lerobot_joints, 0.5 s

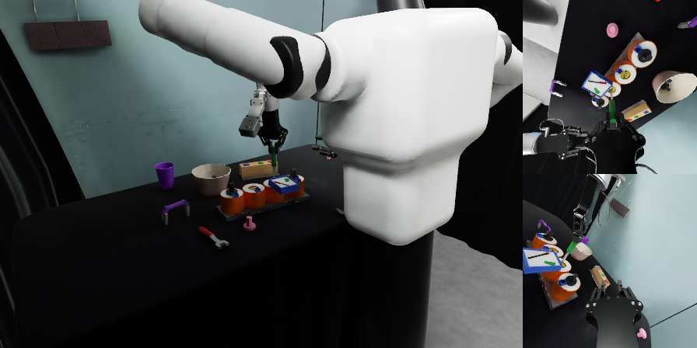R joints 45 73 -97 -109 11 -20 -41, 428 -173 173, 83 56 -5, 44 -59 68, 30. L joints -112 16 116 -93 52 -52 -22, 426 -5 181, 16 -21 -96, 80 60 0, 15. Camera -438 532 525, 80 -46 -39, -50 -87 -1
{"right_j1.pos": 44.8, "right_j2.pos": 73.4, "right_j3.pos": -97.2, "right_j4.pos": -108.6, "right_j5.pos": 11.2, "right_j6.pos": -20.0, "right_j7.pos": -40.5, "right_grip.pos": 41, "left_j1.pos": -112.0, "left_j2.pos": 16.1, "left_j3.pos": 116.1, "left_j4.pos": -92.9, "left_j5.pos": 52.2, "left_j6.pos": -51.7, "left_j7.pos": -21.6, "left_grip.pos": 20}

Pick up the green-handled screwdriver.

{"right_j1.pos": 44.8, "right_j2.pos": 73.4, "right_j3.pos": -97.2, "right_j4.pos": -108.6, "right_j5.pos": 11.2, "right_j6.pos": -20.0, "right_j7.pos": -40.5, "right_grip.pos": 43, "left_j1.pos": -113.7, "left_j2.pos": 14.9, "left_j3.pos": 117.8, "left_j4.pos": -93.6, "left_j5.pos": 43.3, "left_j6.pos": -47.7, "left_j7.pos": -28.6, "left_grip.pos": 0}
